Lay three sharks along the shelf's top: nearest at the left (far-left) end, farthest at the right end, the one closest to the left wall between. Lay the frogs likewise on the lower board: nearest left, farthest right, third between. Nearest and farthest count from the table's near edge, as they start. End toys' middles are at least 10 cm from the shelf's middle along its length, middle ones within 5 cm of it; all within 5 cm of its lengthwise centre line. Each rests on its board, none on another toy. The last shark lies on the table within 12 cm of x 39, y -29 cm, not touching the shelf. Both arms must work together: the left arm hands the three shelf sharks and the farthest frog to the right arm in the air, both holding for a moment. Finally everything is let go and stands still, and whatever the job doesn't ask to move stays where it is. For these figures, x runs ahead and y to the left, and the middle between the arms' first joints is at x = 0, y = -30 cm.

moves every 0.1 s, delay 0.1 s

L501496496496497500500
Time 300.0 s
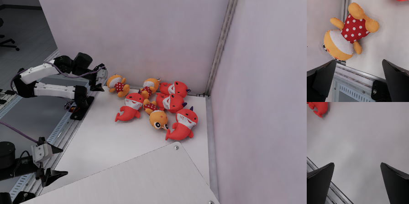C544 R415661336578540549544521413091 L426671466570566529495545411090

L502493493492494499500
L505484485484487499500
L508474481478479497500
L511467477474471496500
L512467476473465496500
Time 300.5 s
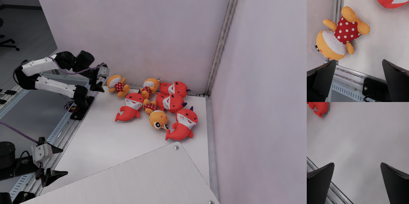C544 R415661336578540549544521413091 L428668460567571523499532405090

L513469475475461496500
L515470475478458495500
L518471475482457492500
L521471476485455489500
L528475475490456483500
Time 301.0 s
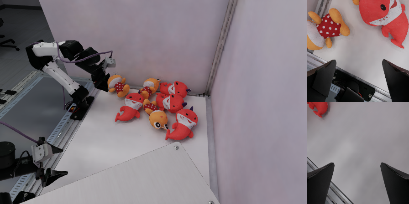C544 R415661336578540549544521413091 L436657445559577523531505405090

L534478474493456478500
L546500476498460474500
L557517480502464471500
L555532496503472475500
L549539507502481479500
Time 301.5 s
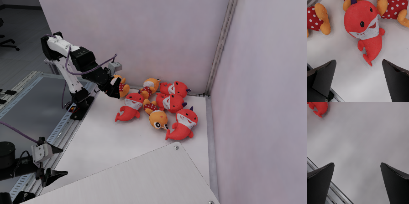C544 R415661336578540549544521413091 L450660431557570543564495424090

L536530514501489483500
L530520515500493486500
L522507509502496489500
L515500506503498492500
L509496506504498494500
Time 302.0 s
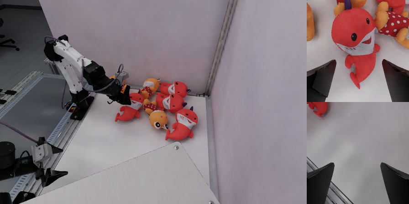C544 R415661336578540549544521413091 L460673433560564549572484432090

L504496508505498496500
L502497510506498498500
L500498511506498498500
L500498511506498498500
L500498511506498499500
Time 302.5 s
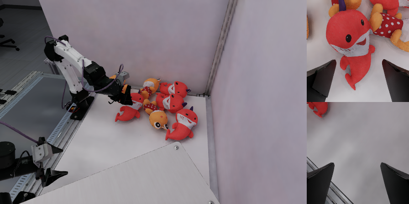C544 R415661336578540549544521413091 L462673432562563548571481432090

L500497511506498499500
L500497511506498498500
L500497511506497498500
L500497511506497498500
L499497511506497499500
L499497511506497499500
L499497511506497499500
L499497511506497499500
L499497511506498499500
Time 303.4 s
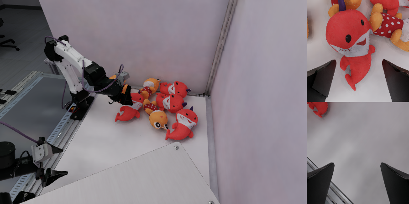C544 R415661336578540549544521413091 L462673432562562548571482432090

L499497510505498499500
L499498508504498499500
L499499507503499500500
L498499507503499500500
L498500506
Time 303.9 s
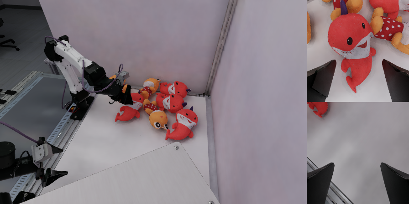C544 R415661336578540549544521413091 L463672433562560550572483432090

L498500506
L498500506
L498500505
L499510506501498500500
L500521506499498501500
L503536505498498501500
L507546500497498500500
L510543494497500499500
L511536491496501498500
L511525490495501496500
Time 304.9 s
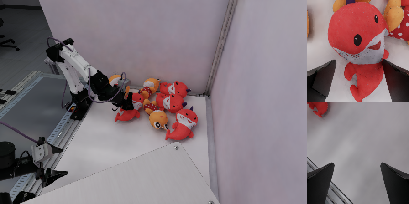C544 R415661336578540549544521413091 L462686436558561553574487434090

L509520492495501497500
L506514494496501498500
L504508495497501499500
L503504496497501499500
L501503497
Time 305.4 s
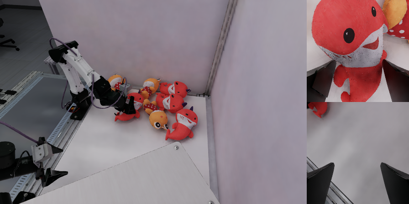C544 R415661336578540549544521413091 L465692434560561552574483435090

L500503497
L499504498
L499504498
L499504498
L499504498
L499504498
L499504498
L499503498
L499503499
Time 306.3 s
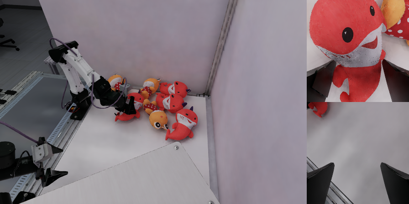C544 R415661336578540549544521413091 L465692434561561551573482435090

hold
hold
hold
hold
R502490500498496499500 L499500501500500501460
